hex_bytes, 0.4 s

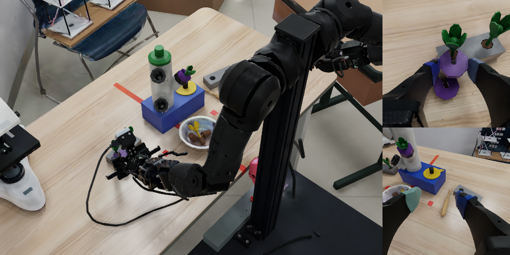R 189 916 1081, -89 30 34, 36 1 93, 49. L -196 1081 863, -53 51 68, 79 1 61, 37. Camera 1126, 0 74 67, 100 0 0

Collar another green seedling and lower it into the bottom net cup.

80080080080080080080F82E7FF86E80A81B7EEFFF
